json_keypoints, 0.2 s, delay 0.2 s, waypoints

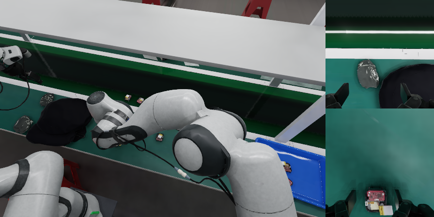R 342 303 15, 0 0 -100, 61 -79 0, 69. L 473 787 193, 29 0 -96, 0 -100 0, 89. Camera 13 -42 869, 56 15 -81, 26 -97 0
{"right": {"points": [342.5, 302.7, 134.7, 315.0, 338.0, 14.7, 369.2, 267.1, 14.6]}, "left": {"points": [437.5, 787.6, 307.6, 472.6, 732.8, 193.0, 472.5, 841.8, 192.7]}}

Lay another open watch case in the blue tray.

{"right": {"points": [343.6, 303.1, 135.0, 316.2, 338.9, 15.0, 370.1, 267.1, 14.9]}, "left": {"points": [437.1, 786.9, 307.2, 472.8, 732.4, 192.7, 472.6, 841.4, 192.6]}}
